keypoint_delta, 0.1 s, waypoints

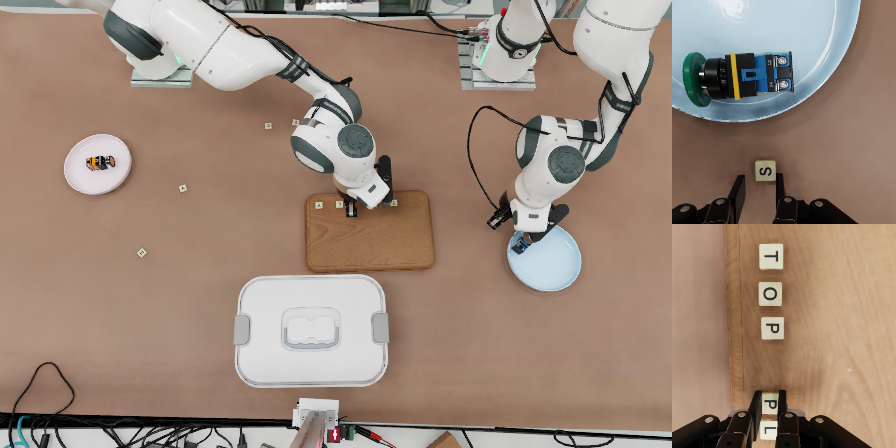R 21 1048 388, -1 100 1, 2 1 -100, 17. L 416 1056 344, 0 100 2, -75 1 -66, 29. Camera 1082, -1 95 30, 100 1 0

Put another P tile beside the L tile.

R501501501502501483501500511 L503511493497500494504501500
